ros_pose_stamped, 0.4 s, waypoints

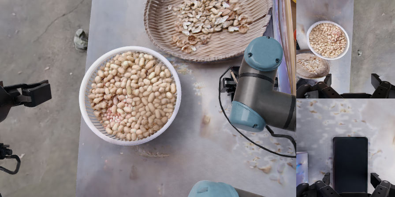R 468 -197 15, 0 0 -100, 0 100 0, 88. L 372 268 426, 48 -1 -88, -1 100 -2, 88. Camera 197 -59 1021, 24 14 -96, 3 -99 -14
right_pose: {position: {x: 0.4677, y: -0.1973, z: 0.0152}, orientation: {x: -0.001, y: -1.000, z: 0.000, w: 0.001}}
right_gripper: {position: 0.0876}
left_pose: {position: {x: 0.3721, y: 0.2679, z: 0.4263}, orientation: {x: -0.005, y: 0.969, z: -0.007, w: 0.248}}
left_gripper: {position: 0.0876}

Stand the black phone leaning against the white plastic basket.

right_pose: {position: {x: 0.4662, y: -0.1967, z: 0.0034}, orientation: {x: -0.001, y: -1.000, z: 0.000, w: 0.000}}
